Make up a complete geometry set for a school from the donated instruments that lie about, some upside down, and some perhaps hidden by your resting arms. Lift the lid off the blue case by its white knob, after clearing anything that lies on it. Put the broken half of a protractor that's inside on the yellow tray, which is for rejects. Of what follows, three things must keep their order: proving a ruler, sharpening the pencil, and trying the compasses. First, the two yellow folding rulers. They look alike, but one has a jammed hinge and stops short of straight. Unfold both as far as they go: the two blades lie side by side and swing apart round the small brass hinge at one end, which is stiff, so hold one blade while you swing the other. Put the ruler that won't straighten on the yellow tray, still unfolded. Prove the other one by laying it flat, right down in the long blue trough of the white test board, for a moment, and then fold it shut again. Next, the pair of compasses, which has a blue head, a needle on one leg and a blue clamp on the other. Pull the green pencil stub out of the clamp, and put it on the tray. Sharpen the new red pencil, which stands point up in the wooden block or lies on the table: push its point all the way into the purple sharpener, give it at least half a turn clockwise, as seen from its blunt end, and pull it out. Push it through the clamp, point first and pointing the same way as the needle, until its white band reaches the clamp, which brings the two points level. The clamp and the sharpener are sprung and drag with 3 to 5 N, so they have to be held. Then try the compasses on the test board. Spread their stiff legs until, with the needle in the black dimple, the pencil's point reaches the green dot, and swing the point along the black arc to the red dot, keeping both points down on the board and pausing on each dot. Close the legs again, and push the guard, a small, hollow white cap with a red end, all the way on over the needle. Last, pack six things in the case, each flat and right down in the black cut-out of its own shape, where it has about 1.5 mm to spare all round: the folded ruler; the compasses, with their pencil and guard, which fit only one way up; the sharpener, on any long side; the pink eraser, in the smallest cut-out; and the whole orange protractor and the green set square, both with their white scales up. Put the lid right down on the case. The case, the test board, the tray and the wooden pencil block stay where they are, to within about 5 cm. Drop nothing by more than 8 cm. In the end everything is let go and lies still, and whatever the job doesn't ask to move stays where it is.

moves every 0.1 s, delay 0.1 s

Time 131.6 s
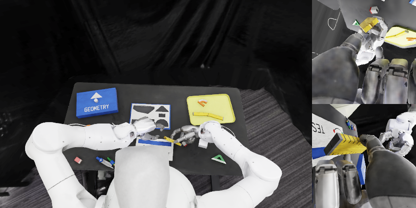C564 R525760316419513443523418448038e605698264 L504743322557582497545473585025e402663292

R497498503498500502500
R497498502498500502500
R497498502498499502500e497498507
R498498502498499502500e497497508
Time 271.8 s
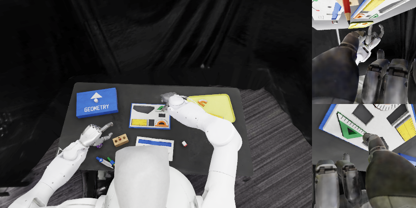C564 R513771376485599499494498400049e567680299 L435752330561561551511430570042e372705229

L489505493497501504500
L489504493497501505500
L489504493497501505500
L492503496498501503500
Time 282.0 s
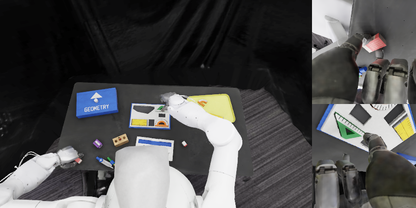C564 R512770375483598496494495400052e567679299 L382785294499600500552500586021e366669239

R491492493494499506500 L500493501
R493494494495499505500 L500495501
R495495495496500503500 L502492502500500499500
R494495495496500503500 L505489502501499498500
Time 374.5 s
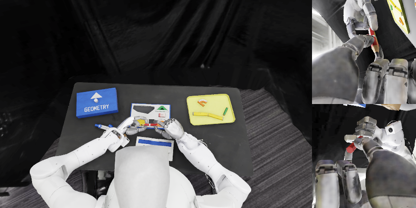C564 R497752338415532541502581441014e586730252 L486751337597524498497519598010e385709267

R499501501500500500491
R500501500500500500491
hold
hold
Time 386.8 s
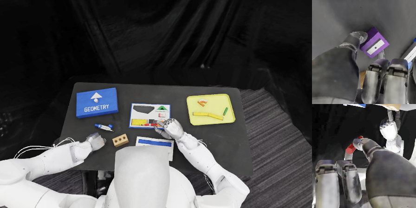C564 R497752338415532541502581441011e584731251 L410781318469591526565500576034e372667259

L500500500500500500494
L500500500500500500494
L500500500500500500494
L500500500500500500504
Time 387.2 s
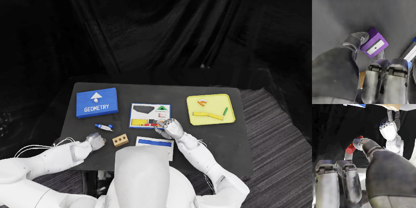C564 R497752338415532541502581441011e584731251 L410781318469591526565500576032e372666259

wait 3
L500494500
L500488500
L500486501
L500486501e505482503
L500487500e508479507
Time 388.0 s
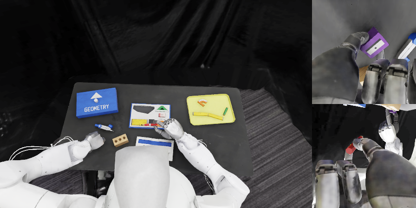C564 R497752338415532541502581441011e584731251 L410776318469591526565500576032e372664257

L500487501
L500493500
hold
hold
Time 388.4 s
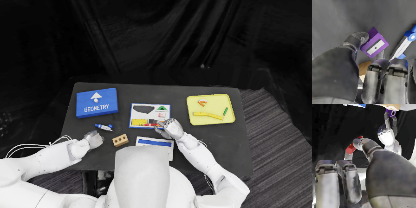C564 R497752338415532541502581441011e585731251 L410772318469591527565500576032e373658258

hold
R501496499501499498490 L505497499498500499500
R501492498503498497490 L510493500496500498500
R502490498503498496490 L511492501495500498500
R503491497503498496490 L511492500495500499500e507490508
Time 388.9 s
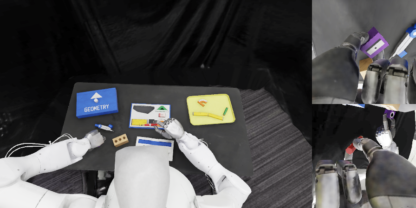C564 R497750337415534540506582444011e586730251 L412770318471593523565502576032e374657258

R503491498503498496490 L511492500496500499500e507490508
R502491497503498496490 L511492500496500498500
R503491498503499497490 L510493500495500498500
R503491498503498496490 L510493500495500499500
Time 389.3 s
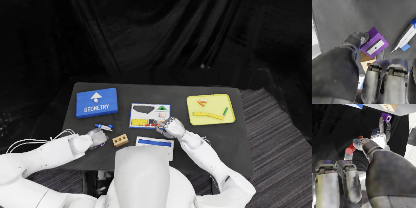C564 R498746336416537539512584448011e590727251 L417767318473595516564505576032e376654261

R502491498503498496490 L511492500496500499500
R502491498503498496490 L512492500496500498500
R503491497503498496490 L511492500495499498500
R503491497503498496490 L511492500495499499500
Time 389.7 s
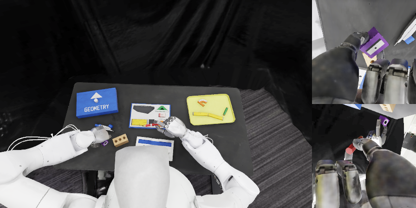C564 R499742335417540538519586452011e593724251 L422763318476597509564509576032e378652262

R502491498503499496490e510488505 L511493500496500499500
R502492498503499497490e510487505 L510493500496500498500
R503492498503498497490 L510493500496500498500
R503490497503498496490 L511492500495500498500
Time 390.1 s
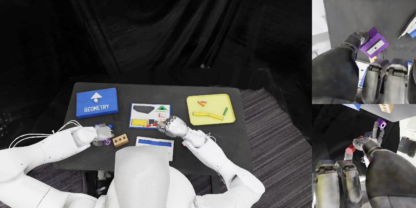C564 R500738333418542538524587457011e596720252 L427760318479598503564512576032e379651264

R502490497503498496490 L511492500495500498500
R502491498503498496490 L511493500496500499500
R502491497504498496490 L511493500495500499500
R503491497504498496490 L511492500495500498500
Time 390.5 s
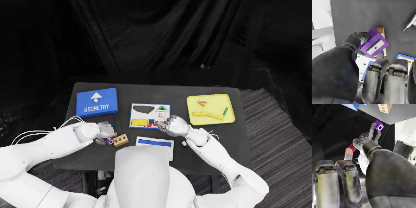C564 R501734332419545538531587462011e599717253 L432756318481598495564516575032e381649266

R503492498503498496490e509486505 L510493500496500498500
R502492498503498496490e509485505 L510493500496500499500
R503490498503499497490 L511493500495499499500
R503491497503499496490 L511493500495499498500
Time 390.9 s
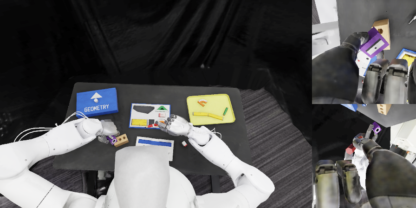C564 R502730331421547538537587468011e602712254 L437753318484598488564519574032e383648268

R502491497503498496490 L511492500496500498500
R502491498503498496490 L511492500496500499500
R503491498503498496490e507486504 L511493499495500499500
R502491497503498497490e507485504 L511493499495500498500
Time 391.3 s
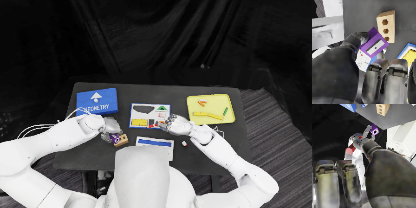C564 R503727330422550538543586473011e604708254 L442750318487597482564523573032e385647271

R502490498503498497490 L511493500496500498500e502502504
R503491498503498496490 L511493500496500498500
R503491497503498496490 L511492500495500498500
R502491497503498496490 L511492500495500499500
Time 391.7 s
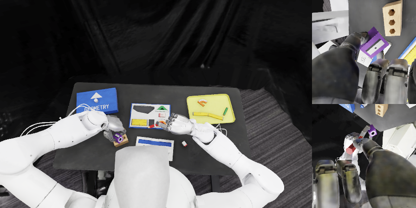C564 R504723328424553538548585478011e606703255 L447746318490596475565525572032e387647273

R502491498503499496490 L511493500495500499500
R502491498503499496490e506485502 L511493500495500498500
R502491498503498497490e505484503 L510493500496499498500
R503490498503498497490 L510493500496499499500
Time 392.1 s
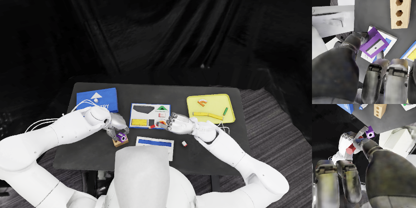C564 R505719327426555538553583483011e608699255 L451743319493594468565529570032e390647276

R503491497503498496490 L511492499496500499500
R502491497503498496490 L512492499495500498500
R502491497503498496490 L511493500495500498500e502506505
R503491497504498496490 L511493500496500498500e501506505
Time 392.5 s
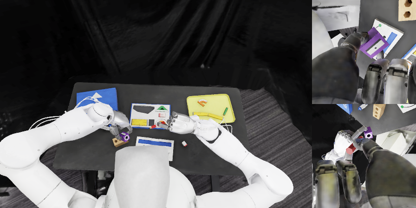C564 R506715326428557539558581489011e610695255 L456740319496592461566532569032e392646278

R503490498504498497490e504486501 L511493500495500498500
R502491498503499497490e504485502 L511493500495500499500
R502490498503499496490 L511493500496500499500
R502491497503498496490 L511492499496500498500
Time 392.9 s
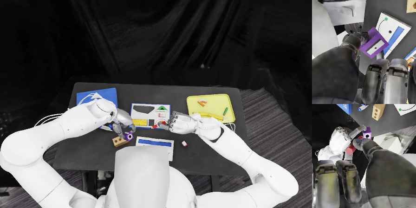C564 R507711325430559540563578495011e611691255 L461736319498589455566535566032e394648280

R502491497503498496490 L511492499495499498500e500507504
R503491498503498496490 L511493500495499498500e500509505
R503490498503498497490 L511493500495500498500
R502490497503498497490 L511492500495500498500
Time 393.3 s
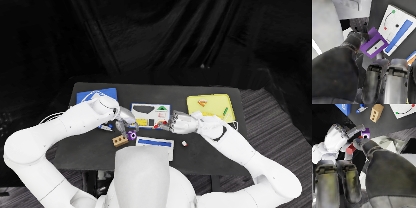C564 R508707324432561541567574501011e612688255 L466733319502586449567537564032e395649282

R502491497503498496490e502487500 L511493500496500498500
R502491497503499496490e502486500 L511493499496500499500
R502490498503499497490 L511493499495500499500e500510505
R502491498503498497490 L511493500495500498500e499513505
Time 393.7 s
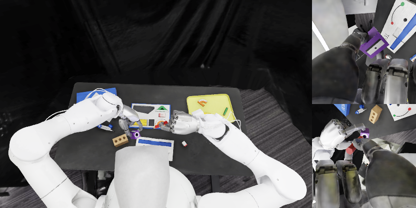C564 R509703322434563542571570506011e613684255 L471730319504582443568540562032e398650284

R502491497503498496490 L510493501496499498500
R502491497503498496490 L512492500496500498500
R502490497503498496490 L512492499495500498500
R502491497503498497490e501488499 L511493499495500499500e501511505
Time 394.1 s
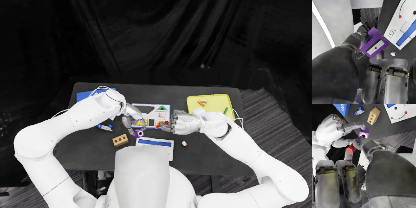C564 R510699321437564543575566511011e613682254 L476726319507578438569542560032e399653287

R502491497503498497490e501487499 L510493500496500499500e500514505
R503490498503499496490 L510494500496499498500
R503491498503498496490 L511493500495499498500
R502490497503498497490 L511493500495500498500
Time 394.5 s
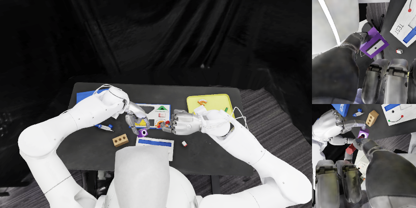C564 R511696320439566544578561516011e613678254 L480723319509573433569544557032e400657289

R502490497503498497490 L512492500495500498500
R502491497503498496490 L512492500495500499500e503511505
R502490498503499496490 L511493499496500499500e502512504
R501493499 L508495500497499498500
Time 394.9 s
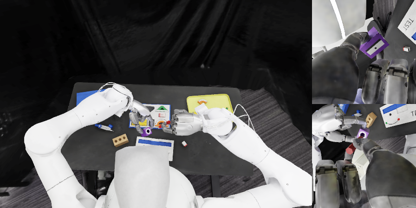C564 R512692319442567545580556521011e614672254 L486720319511568427571546554032e403659291

R500497500 L508495500497500498500
L507496500497500499500
L506496499497500499500
L505496500
